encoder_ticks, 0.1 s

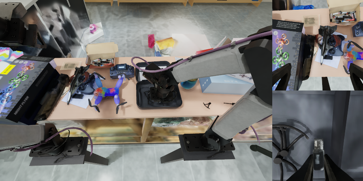R joints 44 96 47 -35 9 42, 221 -135 17, 18 -4 -98, 2 -100 5, 16. L joints 12 74 91 -78 5 12, 277 353 311, 49 1 -87, -2 -100 -2, 90. Camera -87 -1 558, 56 -2 -83, -3 -100 1
2547,3145,2587,1651,2151,2524,16,2182,2885,3083,1157,2110,2183,90

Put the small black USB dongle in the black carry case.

2550,3139,2583,1672,2144,2522,9,2182,2885,3083,1157,2110,2183,90
